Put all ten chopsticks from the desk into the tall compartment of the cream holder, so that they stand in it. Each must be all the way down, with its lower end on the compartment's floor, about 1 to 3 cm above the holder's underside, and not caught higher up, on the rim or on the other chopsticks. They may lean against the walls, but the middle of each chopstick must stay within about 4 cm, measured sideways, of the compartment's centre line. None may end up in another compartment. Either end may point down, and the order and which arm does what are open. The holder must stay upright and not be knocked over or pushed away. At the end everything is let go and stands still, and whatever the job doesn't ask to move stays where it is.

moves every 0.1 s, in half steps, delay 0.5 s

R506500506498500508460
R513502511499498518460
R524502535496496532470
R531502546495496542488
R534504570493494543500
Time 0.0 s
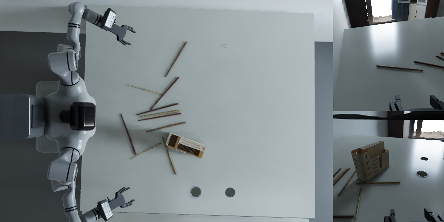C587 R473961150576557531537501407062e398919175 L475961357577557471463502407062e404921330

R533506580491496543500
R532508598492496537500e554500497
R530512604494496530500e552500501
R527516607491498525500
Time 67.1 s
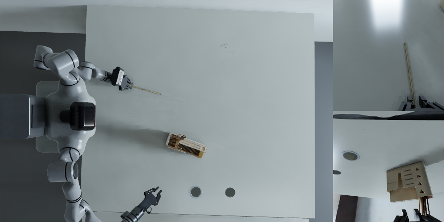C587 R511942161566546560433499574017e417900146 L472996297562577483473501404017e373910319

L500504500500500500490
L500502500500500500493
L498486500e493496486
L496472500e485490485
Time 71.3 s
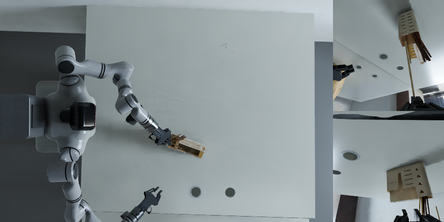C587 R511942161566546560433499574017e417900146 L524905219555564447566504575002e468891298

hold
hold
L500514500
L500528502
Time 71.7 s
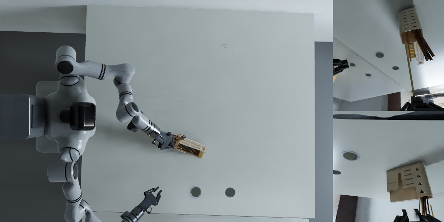C587 R511942161566546560433499574017e417900146 L527906217559565451561504579002e469887296

L498550502
L498566500e492530537
L496576498e492526541
L502570504
L502574502
L496578496
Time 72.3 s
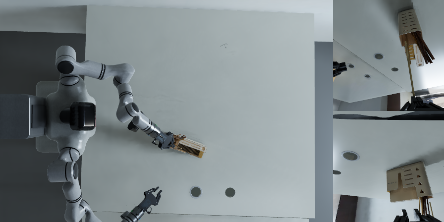C587 R511942161566546560433499574017e417900146 L528910217559565452560504580002e468889297

L496576496e492516529
L498574498e498508530
L515558511494500502498
L517554513491500509498
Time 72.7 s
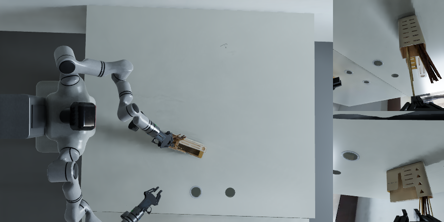C587 R511942161566546560433499574017e417900146 L527925217559565452561503579002e466895303

L513542513493498508498e505494524
L509526509494498506498e513484521
L510508507498500502516
L508504506498500502516
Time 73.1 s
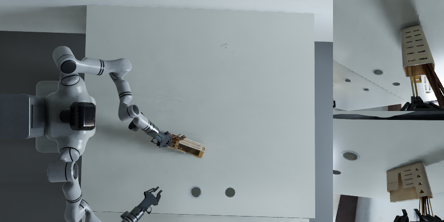C587 R511942161566546560433499574017e417900146 L527941216558565451561505579002e463900306

L502500500498502500512
hold
hold
hold
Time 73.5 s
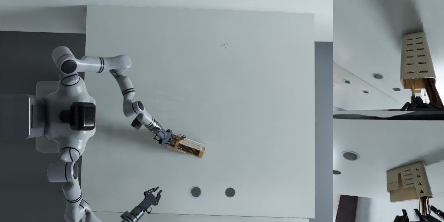C587 R511942161566546560433499574017e417900146 L529949218555566448560512579004e463900311

hold
L491488511500502502500
L479478523498502504500
L463470552498502504500
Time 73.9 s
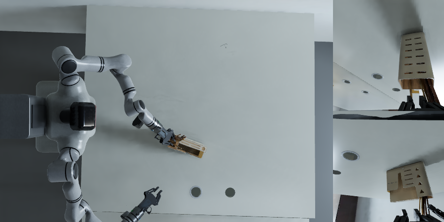C587 R511942161566546560433499574017e417900146 L529949219555566448560513579017e463899311

L446466573498502504500
L445480588
L447496589504494498500
L462506568506492496500
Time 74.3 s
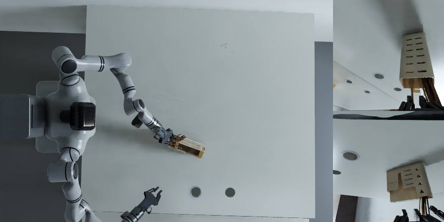C587 R511942161566546560433499574017e417900146 L527947219553566446561513578017e463899314

L477504547504494496500
L489502525
L499504510
hold
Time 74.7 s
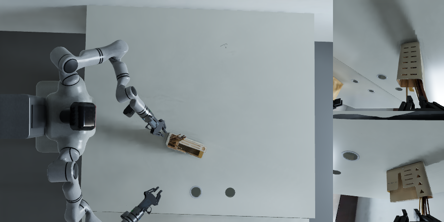C587 R511942161566546560433499574017e417900146 L516941233552565445563515576017e460900328

hold
hold
hold
hold
